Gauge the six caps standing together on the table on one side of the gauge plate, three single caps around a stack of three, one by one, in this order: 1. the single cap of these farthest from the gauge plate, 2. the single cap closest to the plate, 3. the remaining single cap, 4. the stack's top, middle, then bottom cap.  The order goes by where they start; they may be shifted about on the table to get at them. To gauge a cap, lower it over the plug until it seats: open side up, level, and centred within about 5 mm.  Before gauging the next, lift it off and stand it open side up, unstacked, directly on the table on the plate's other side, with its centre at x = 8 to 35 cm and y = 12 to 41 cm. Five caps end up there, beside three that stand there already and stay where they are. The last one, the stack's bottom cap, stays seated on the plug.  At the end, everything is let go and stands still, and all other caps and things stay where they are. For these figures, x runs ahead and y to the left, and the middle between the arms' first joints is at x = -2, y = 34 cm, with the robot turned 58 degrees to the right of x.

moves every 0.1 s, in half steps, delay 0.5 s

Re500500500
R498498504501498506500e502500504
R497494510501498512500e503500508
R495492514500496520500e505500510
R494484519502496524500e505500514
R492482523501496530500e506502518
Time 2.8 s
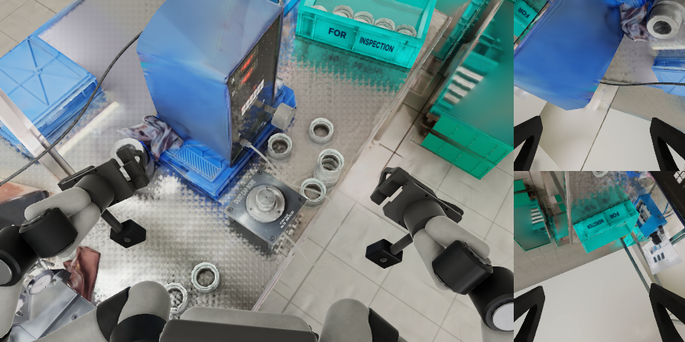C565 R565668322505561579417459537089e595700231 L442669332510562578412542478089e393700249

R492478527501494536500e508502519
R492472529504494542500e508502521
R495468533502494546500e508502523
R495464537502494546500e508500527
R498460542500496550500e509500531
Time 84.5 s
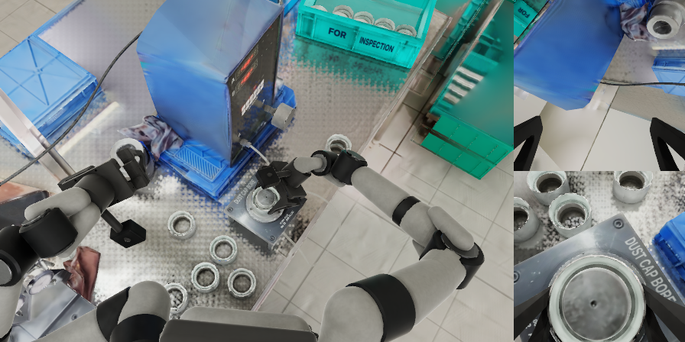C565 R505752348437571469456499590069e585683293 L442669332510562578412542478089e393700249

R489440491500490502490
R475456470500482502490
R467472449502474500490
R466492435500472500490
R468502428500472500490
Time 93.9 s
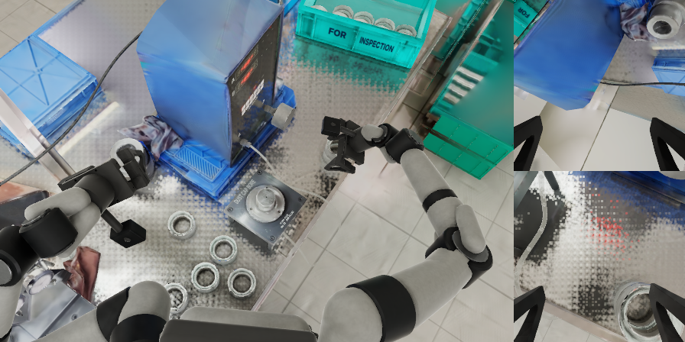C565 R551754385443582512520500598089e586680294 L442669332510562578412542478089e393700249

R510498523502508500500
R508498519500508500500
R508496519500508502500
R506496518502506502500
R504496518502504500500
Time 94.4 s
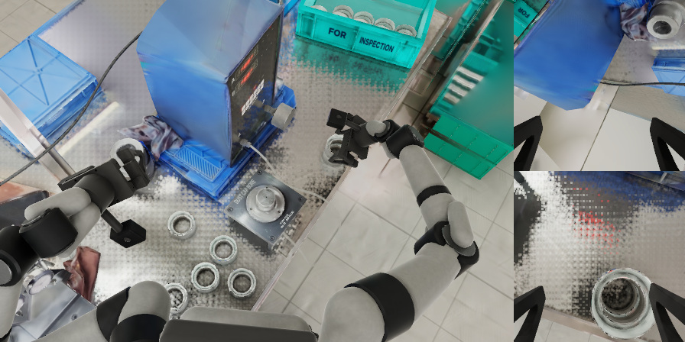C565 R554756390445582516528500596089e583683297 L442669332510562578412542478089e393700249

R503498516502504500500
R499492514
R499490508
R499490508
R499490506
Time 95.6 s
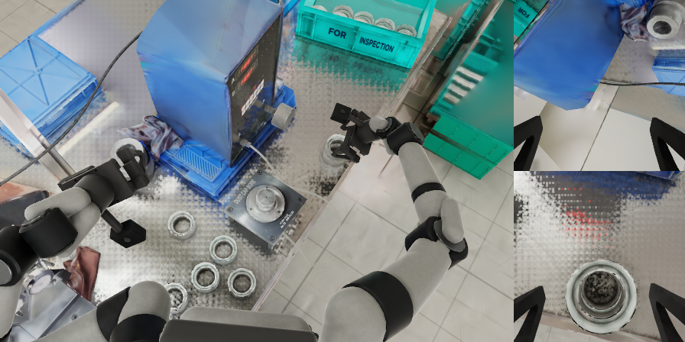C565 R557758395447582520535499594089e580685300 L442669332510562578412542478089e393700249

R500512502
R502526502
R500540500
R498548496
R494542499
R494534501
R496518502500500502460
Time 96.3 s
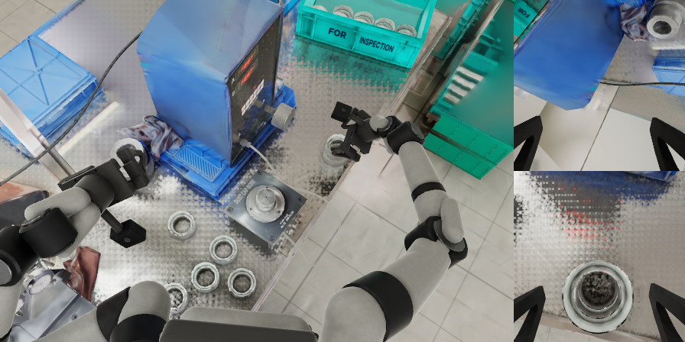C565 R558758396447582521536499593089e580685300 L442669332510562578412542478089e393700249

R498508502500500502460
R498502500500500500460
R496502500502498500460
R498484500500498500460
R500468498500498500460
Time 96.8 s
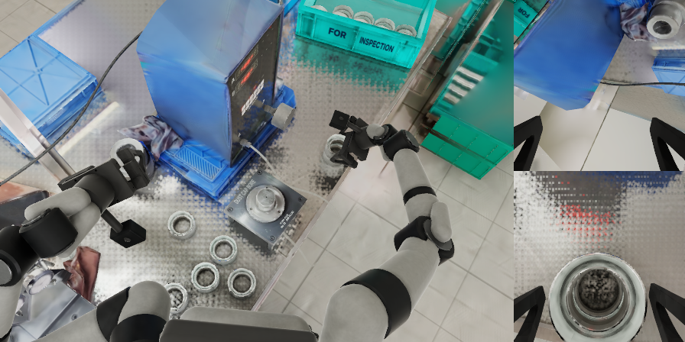C565 R558767396447582520536500593082e577690302 L442669332510562578412542478089e393700249

R481450486500490500490
R470432478502484500490
R451418464504474500490
R439418449502470500490
R439428445500472500490
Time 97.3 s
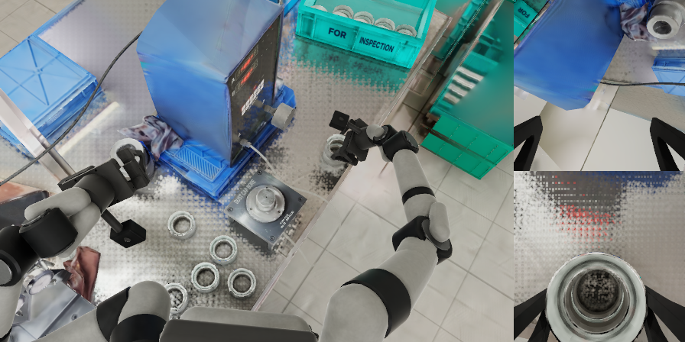C565 R557768395447582520536500593069e577690302 L442669332510562578412542478089e393700249

R446434450500476500490
R454444456500478500490
R456452458500480500490
R456460458500482500490
R454464456500482500490
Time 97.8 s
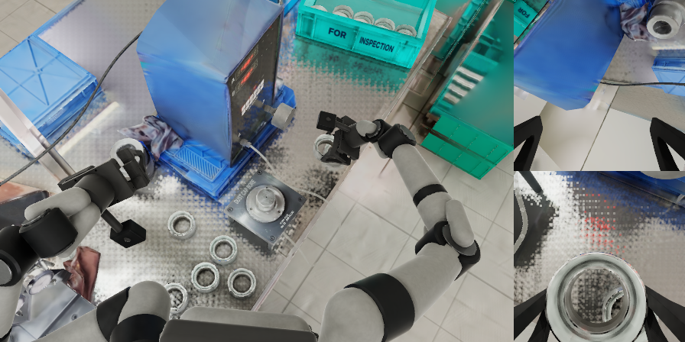C565 R544752385444582509516500599069e584680296 L442669332510562578412542478089e393700249

R452468454500484500490
R452472454500484500490
R450478452500484502490
R450484452500486502490
R450490452500488500490
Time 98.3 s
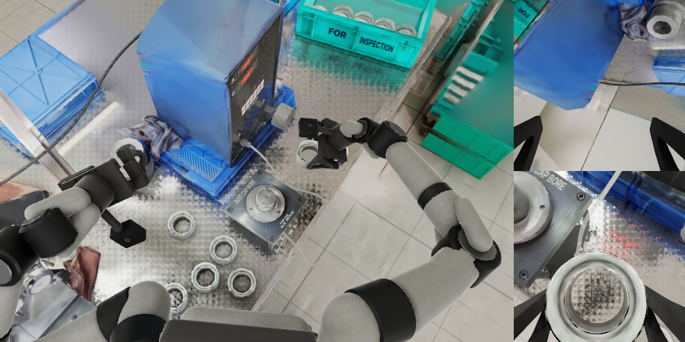C565 R532742374443582500498499600069e587673292 L442669332510562578412542478089e393700249

R450494452500488500490
R470492472500494500490
R474496476500496500490
R474500474502496500490
R467502467502492502490
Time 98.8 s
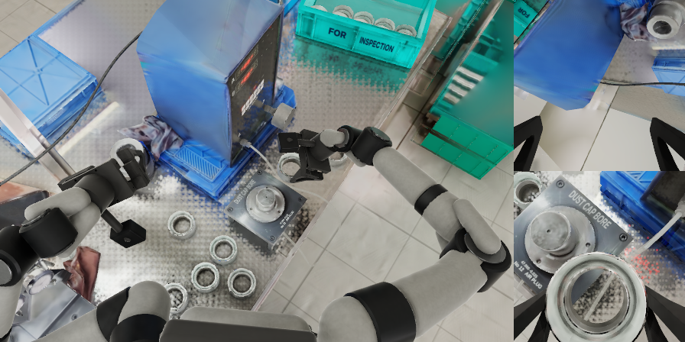C565 R520739363443582492486500599069e588670290 L442669332510562578412542478089e393700249

R478500480
R485500487
R485500487500498500490
R481500484
R487502487
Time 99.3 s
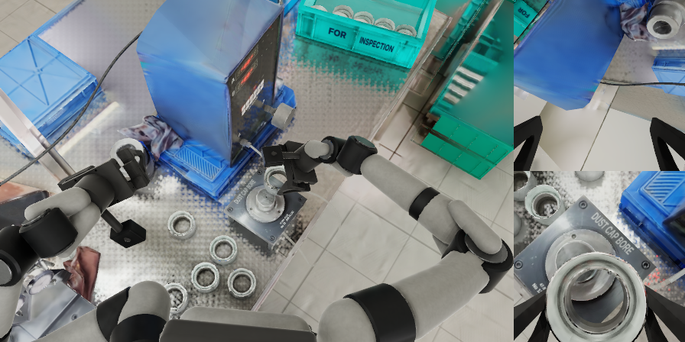C565 R512739355444582488480500598069e588668289 L442669332510562578412542478089e393700249

R485500487502496500490
R483498487
R483498487
R485498489502496500490
R489498493
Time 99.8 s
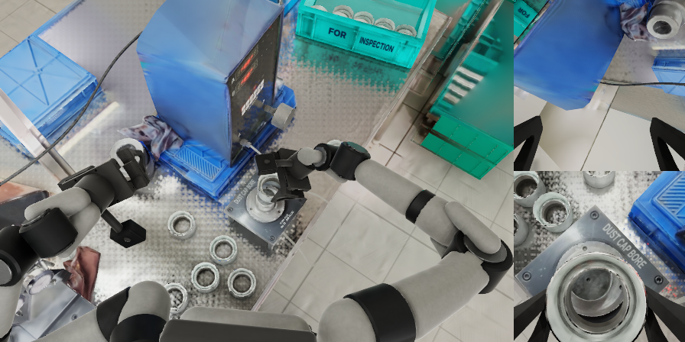C565 R509740351444582487479500598069e588669289 L442669332510562578412542478089e393700249

R494498499
R496496498
R498496498
R498496498
R498496498
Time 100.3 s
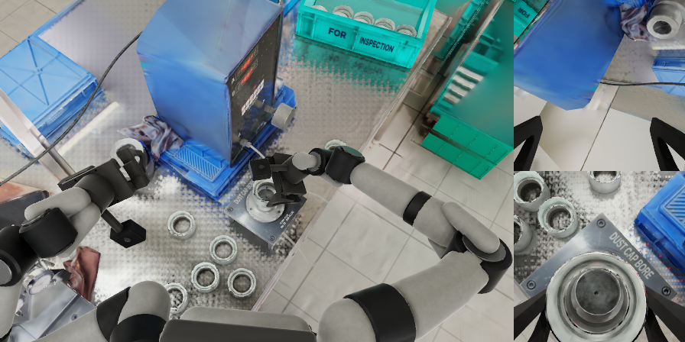C565 R506741349444582486477500597069e588669289 L442669332510562578412542478089e393700249

hold
hold
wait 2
R502510502
R504518502
R502526502
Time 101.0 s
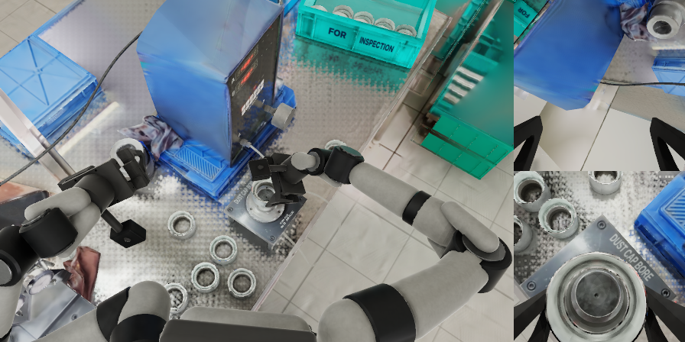C565 R506740348444582486476500597069e588669289 L442669332510562578412542478089e393700249

R500528502
R498532500
R498532498
R496532498
R498528500
R496524500
R498516500
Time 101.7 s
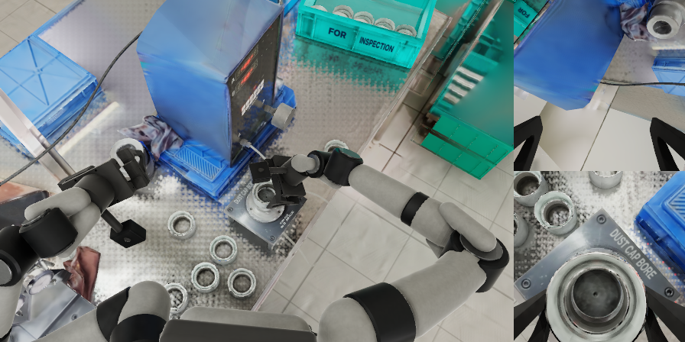C565 R506744349445582487476500597069e587670290 L442669332510562578412542478089e393700249

R498514500
R498514500
R496518500
R496518498
R496516500
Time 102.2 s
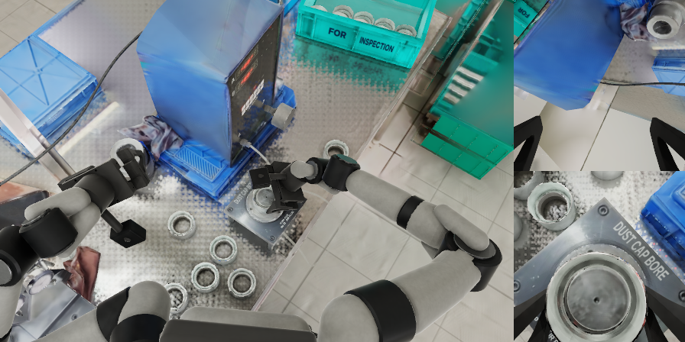C565 R506751348445582486476500597069e587674291 L442669332510562578412542478089e393700249

R498510500
R498506500
R500504500
R500504502
R500504500
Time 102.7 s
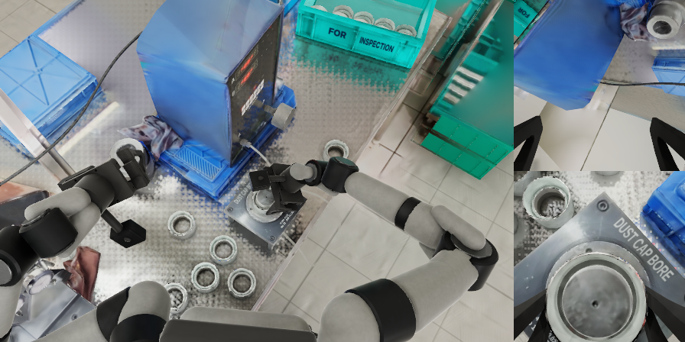C565 R506753348445582486476500597069e587676291 L442669332510562578412542478089e393700249

R500504500
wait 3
R498490500
R498476500
R498458500
R498444498
R500438502
R502438504
R490436503500508500490
R476436498500512500490
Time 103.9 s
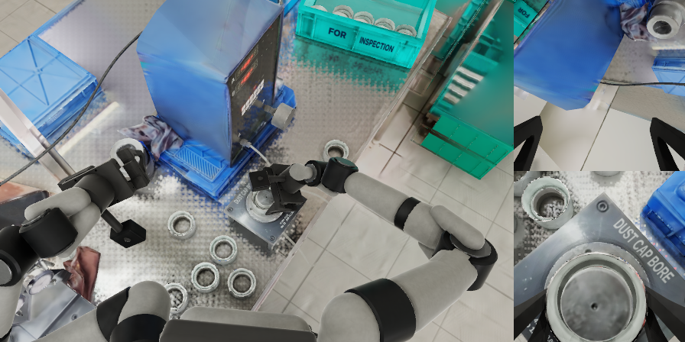C565 R506753348444582487476499597069e587675291 L442669332510562578412542478089e393700249

R452456484500512502490
R440474477502510502490
R433496466500508500490
R428504456498504500490
R430510456498502500490
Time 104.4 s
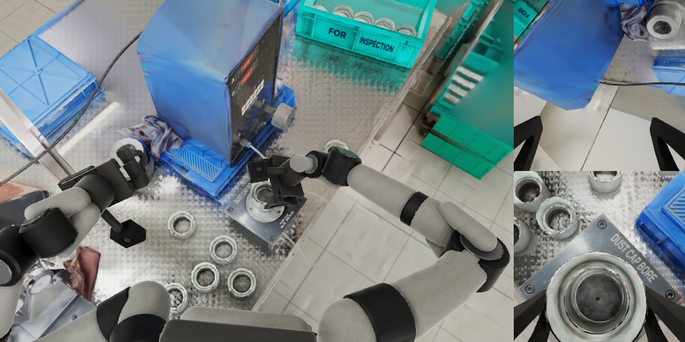C565 R504741348444582487479501598069e587669290 L442669332510562578412542478089e393700249

R432512458498504502490
R432514456
R432516454498502502490
R432520454498502500490
R432520454496502500490
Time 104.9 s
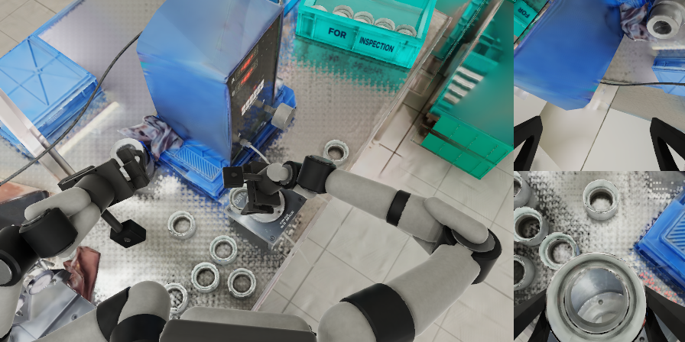C565 R491738342444582494488499599069e584669293 L442669332510562578412542478089e393700249

R434524453496502502490
R438528455498504502490
R442536457496506500490
R442538459496506500490
R445542465498508502490
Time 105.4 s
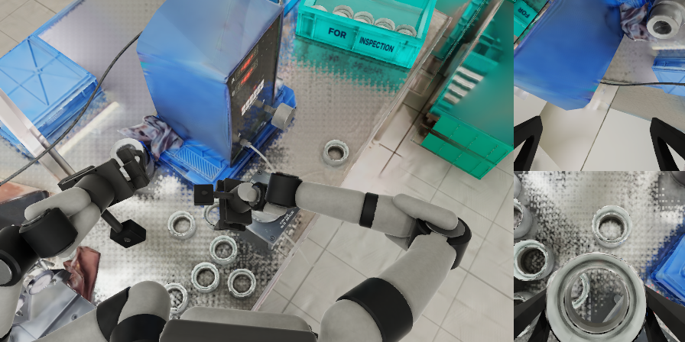C565 R475743334444583497492498600069e577677300 L442669332510562578412542478089e393700249

R447546462498508502490
R453554462496510500490
R455554468496510500490
R472530476496506500490
R478528480496504500490
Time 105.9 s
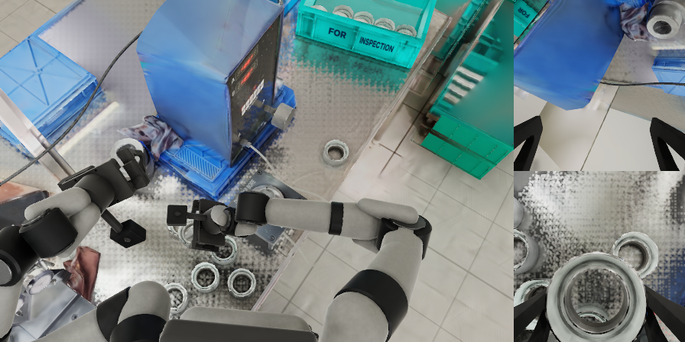C565 R461752326443582501498498600069e567691305 L442669332510562578412542478089e393700249

R479530486500506502490
R477534486498506502490
R485522483
R488512495e493528487
R490510499e495526486
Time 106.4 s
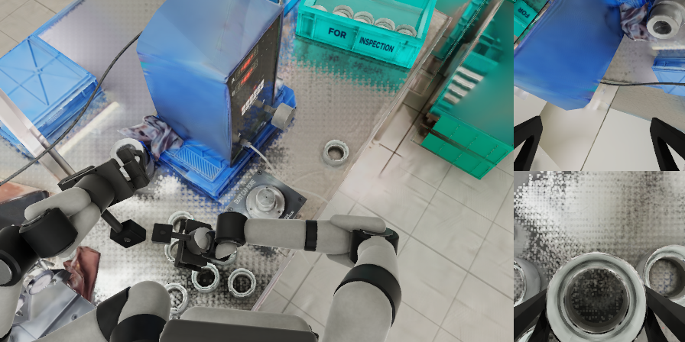C565 R452764319443582504506499600069e558705305 L442669332510562578412542478089e393700249

R494516495498502502490
R497514492
R498512496
R494510497
R492510495
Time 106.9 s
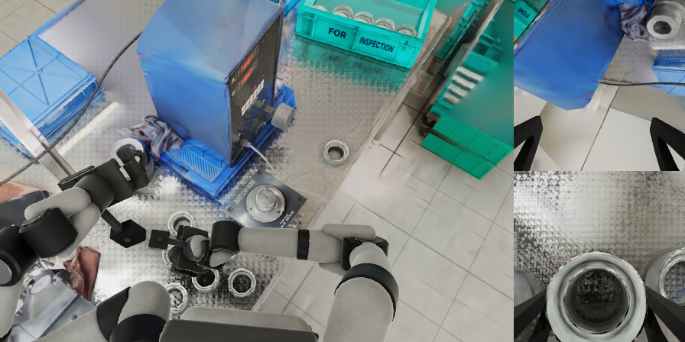C565 R449772319443582507510498599069e555712302 L442669332510562578412542478089e393700249

R493510493
R494504495
R496500494
R497500494
R497500494
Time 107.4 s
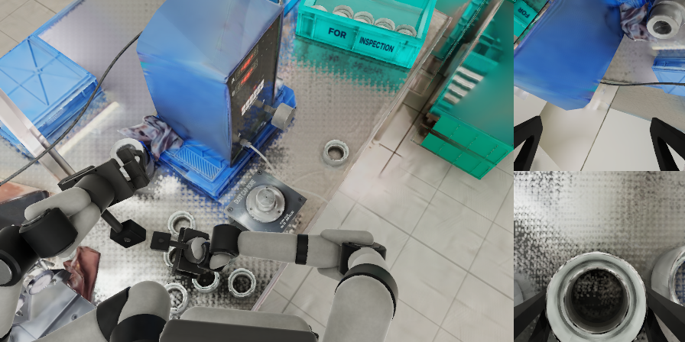C565 R450776319444583508512499599069e555714301 L442669332510562578412542478089e393700249

R499500494
R497500494
R499500494
R499500494
R500500496
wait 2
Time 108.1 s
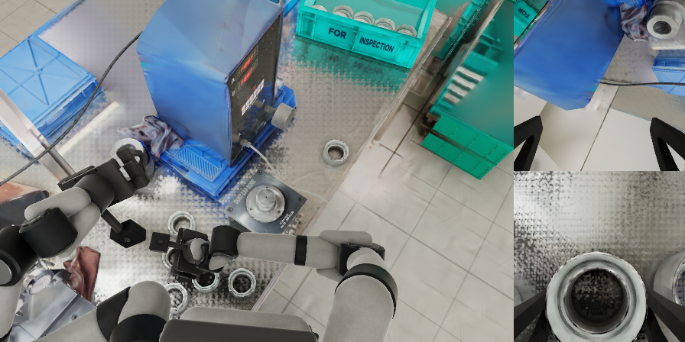C565 R449776318443582508511498599069e554715301 L442669332510562578412542478089e393700249

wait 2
R500500498500500500514
R500498498500500500513
R502482498500500500512
R502462504
R503444510500502500509
R510440523502504498509
R530448542504506500506
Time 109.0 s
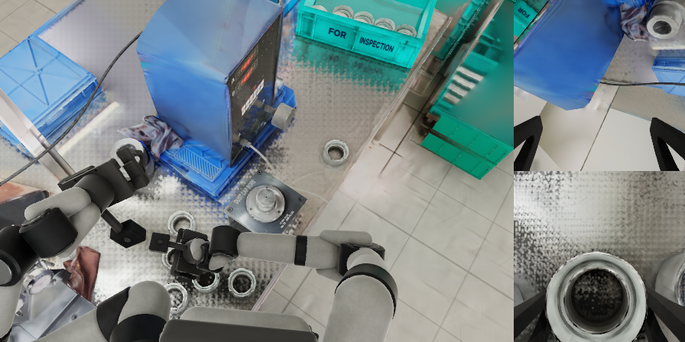C565 R449776318443582507511499599074e554715301 L442669332510562578412542478089e393700249

R546458550504508500500e538484497
R561468559502512498500e545482492
R559470557502512498500
R558474549500510498500
R559468555502510498500
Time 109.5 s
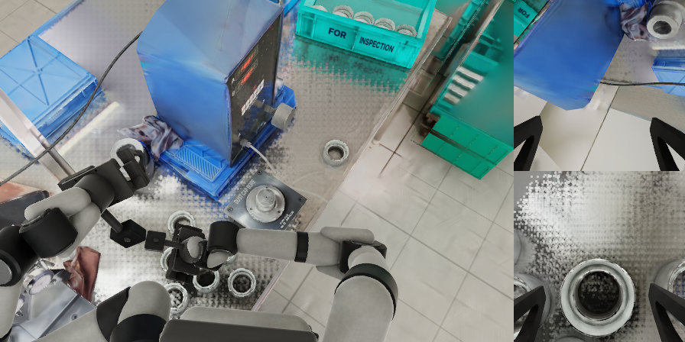C565 R448766316442581505509501600088e556713302 L442669332510562578412542478089e393700249

R559466555502510498500
R559468553502510498500
R559468555502510500500
R557466553502510500500
R557466555504510500500
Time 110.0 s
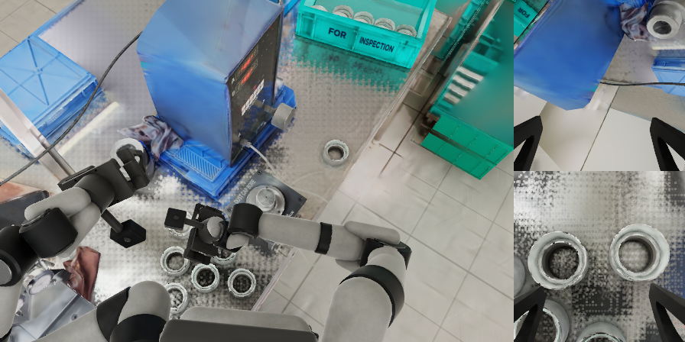C565 R462758328443582510517501598089e566707300 L442669332510562578412542478089e393700249

R555464554504510500500
R557464553502510500500
R557462553502510500500
R557464553502508500500
R555464552502508500500
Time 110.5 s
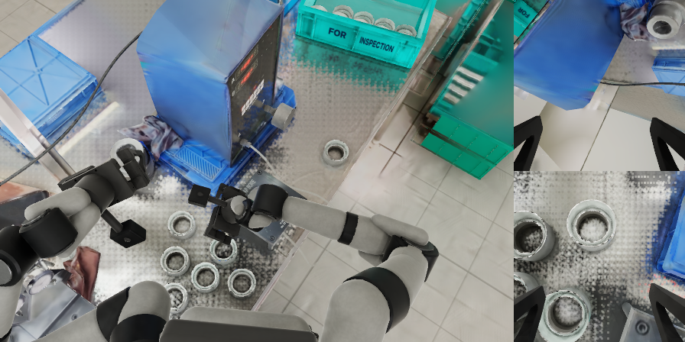C565 R474753338445582513524501597089e574699299 L442669332510562578412542478089e393700249

R557466553504510500500
R561468557504512500500
R563474555502510500500
R563476555502510500500
R565480555504508500500
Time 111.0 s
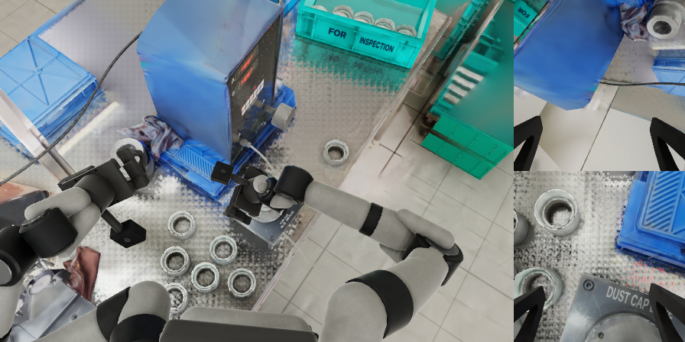C565 R487746349445582516529501596089e581691296 L442669332510562578412542478089e393700249

R565484555504508500500
R567490554504508500500
R567494554504508500500
R569500552504508498500
R569504552504506498500
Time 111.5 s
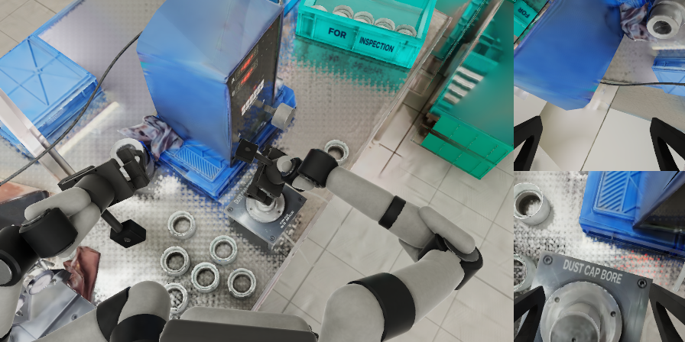C565 R501742360446582519536502593089e586685293 L442669332510562578412542478089e393700249

R564510549504504500500
R564514549504504500500
R562518545504504500500
R562526541
R558526539
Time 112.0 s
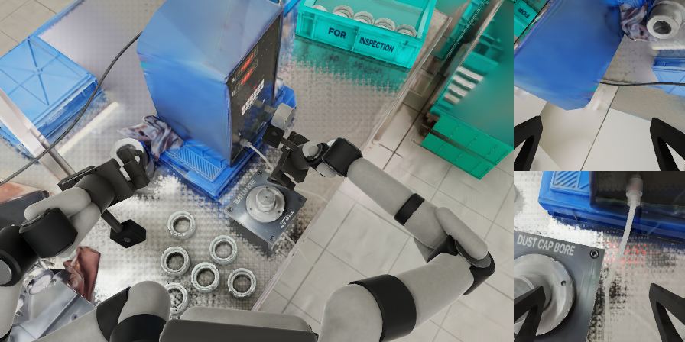C565 R515743370447582521540502592089e588682291 L442669332510562578412542478089e393700249

R560526541502504500500
R554524540
R552524540
R554524542
R554524542504504500500
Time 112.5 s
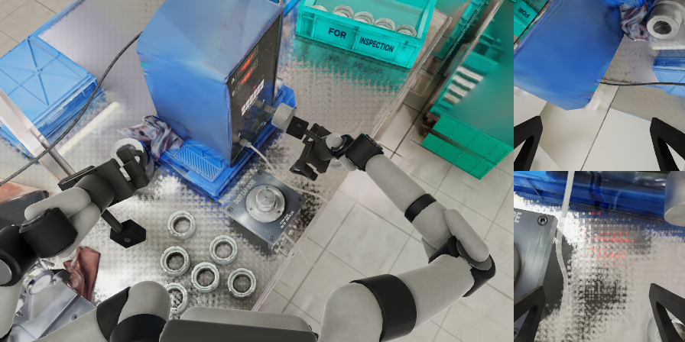C565 R530750379448582523541500591089e589683291 L442669332510562578412542478089e393700249

R547522538
R539518533
R530512528
R516502521
R512498519
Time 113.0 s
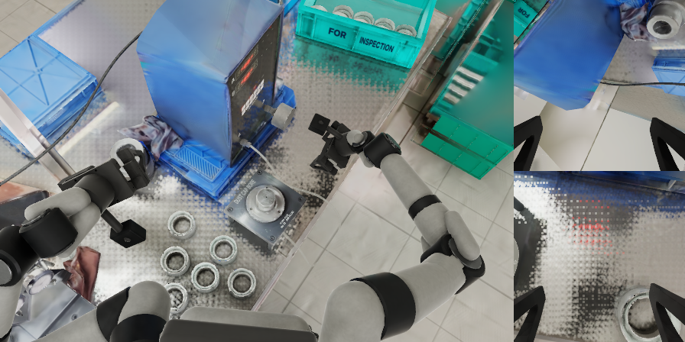C565 R545759387449583524542500591089e587688293 L442669332510562578412542478089e393700249

R516498519
R520500520
R517500517
R511498515
R511496515
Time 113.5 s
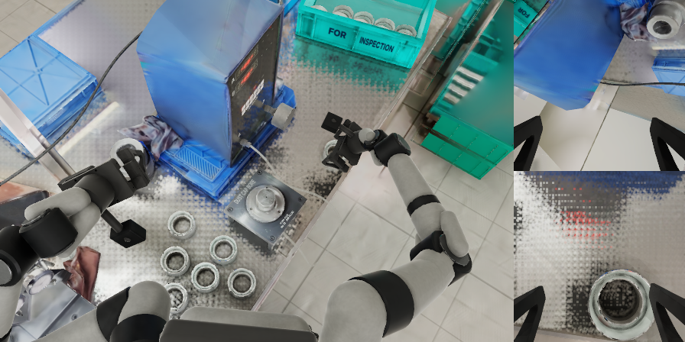C565 R552765392449583524542500591089e583691296 L442669332510562578412542478089e393700249

R513498517
R513498517
R507494513
R501492510
R501490508
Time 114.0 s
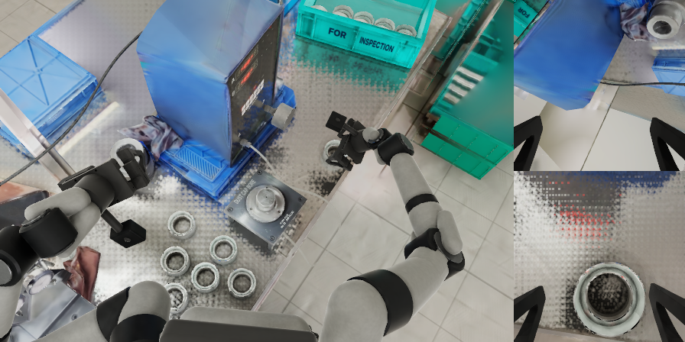C565 R556766394449583524543500590089e582693297 L442669332510562578412542478089e393700249

R503490508
R503490508
R505490508
R505492508
R503494506
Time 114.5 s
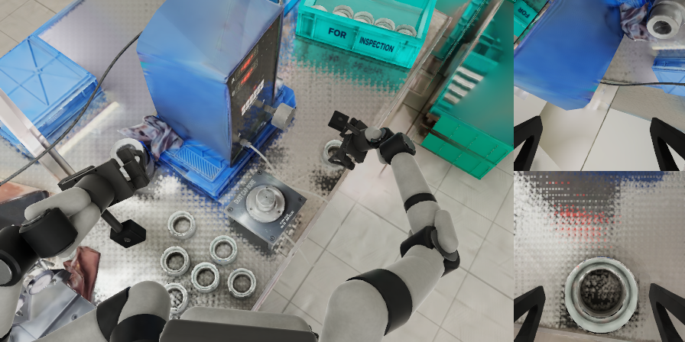C565 R557768395449583524543500590089e580693298 L442669332510562578412542478089e393700249

R500496504
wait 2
R498510502
R498522502
R498536500
R497546494
R497542494
R496534496
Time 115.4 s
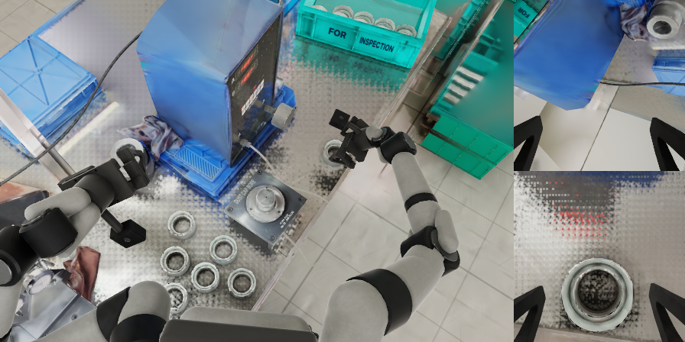C565 R558767396449582525543499590089e580694298 L442669332510562578412542478089e393700249

R498518500498502500460
R498508500498502500460
R500504500500502500460
R502504500500500500460
R502488500500500500460
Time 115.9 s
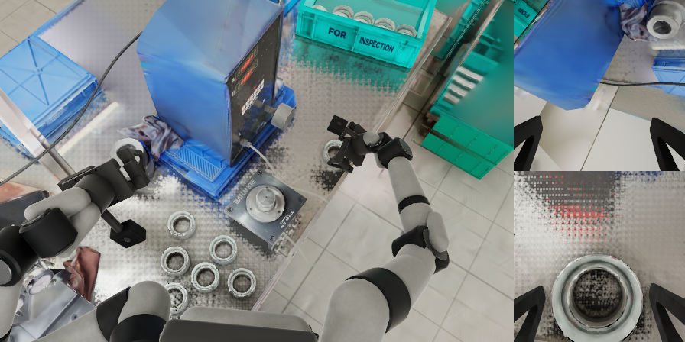C565 R558774396449582525543499590089e577697300 L442669332510562578412542478089e393700249

R502470500500502500460
R487454487500494500490
R478440482502488500490
R457428468502480500490
R446426450502474500490
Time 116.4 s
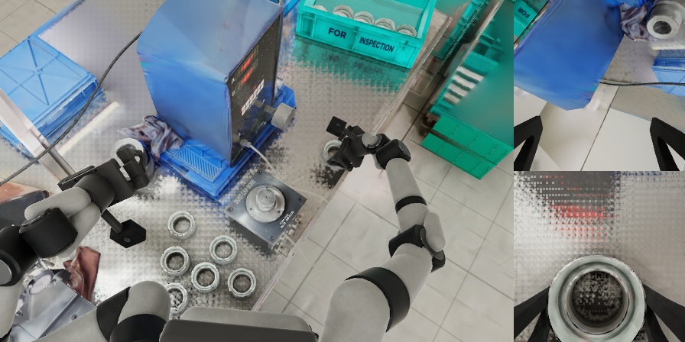C565 R557776396449582525543499590070e577697300 L442669332510562578412542478089e393700249

R437428441502470500490
R441428441500472498490
R443430441500474498490
R439428441500472500490
R445438448500476500490
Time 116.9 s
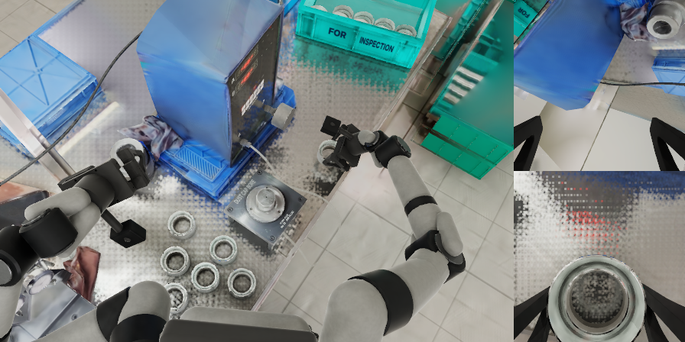C565 R548764388445582518531500595070e584691295 L442669332510562578412542478089e393700249

R454448454500480498490
R458456457498482500490
R456460456498482500490
R456466456500482500490
R454470454498482500490
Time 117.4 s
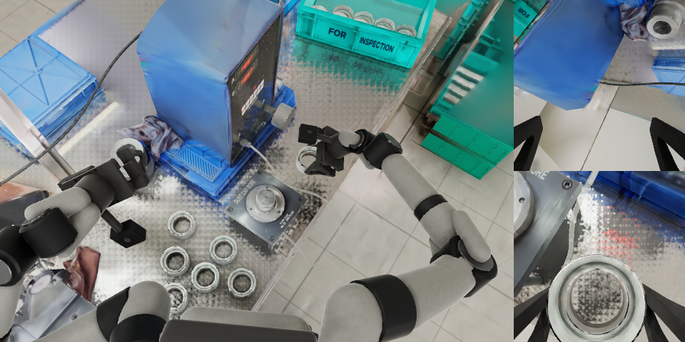C565 R533749375443582506510499600070e589682290 L442669332510562578412542478089e393700249

R454478452498482500490
R452482452498482500490
R471490468498490500490
R476496472500492498490
R471500470500492498490
